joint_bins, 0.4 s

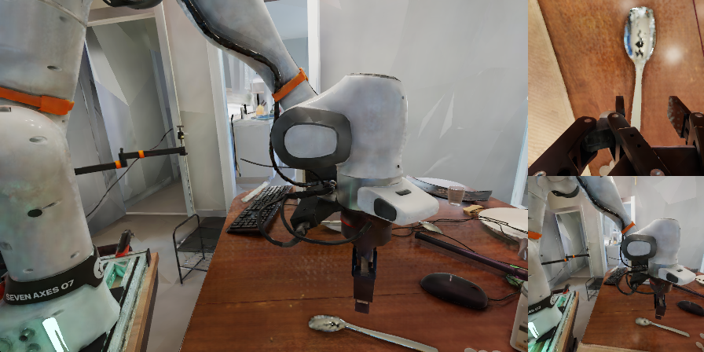R joints 24 19 -39 -135 24 149 1, 484 -149 85, -1 0 -100, 59 81 -1, 46. Camera 253 -460 407, 23 93 -28, 96 -26 -7

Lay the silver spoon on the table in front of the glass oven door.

116 143 142 132 147 136 114 104
